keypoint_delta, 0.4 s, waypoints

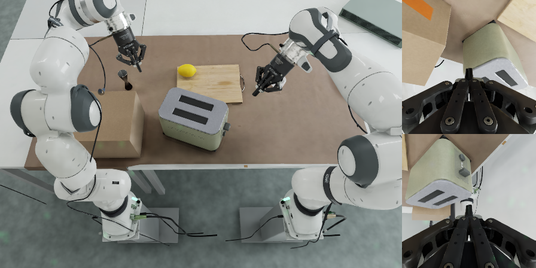R 190 836 572, -59 70 -40, 51 -6 -86, 0. L -270 850 706, 28 85 -45, 86 -2 50, 1. Camera 1131, -2 90 43, 100 2 0

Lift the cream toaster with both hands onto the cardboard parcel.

R457584389450455543433446539 L530572480538467482551464480
